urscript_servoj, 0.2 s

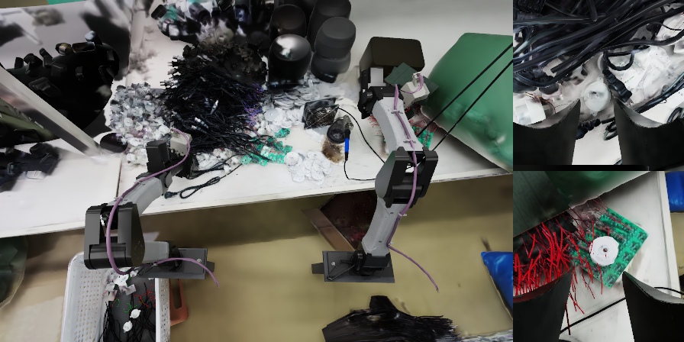R joints 0 124 110 -56 64 66, 471 -446 163, 16 -90 -42, -98 -19 2, 62. L joints 4 86 35 4 16 16, 344 297 29, 67 -23 -70, -31 -95 0, 41. Camera -31 16 920, 37 2 -93, 2 -100 -2
servoj([0.0037, 2.1662, 1.9247, -0.9691, 1.1132, 1.1452]) # right
rq_move(73) # right
servoj([0.0652, 1.5018, 0.6163, 0.0689, 0.2782, 0.2740]) # left
rq_move(135) # left

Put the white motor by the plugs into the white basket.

rq_move(75) # right
servoj([0.0640, 1.5286, 0.6495, 0.0576, 0.2787, 0.2807]) # left
rq_move(138) # left
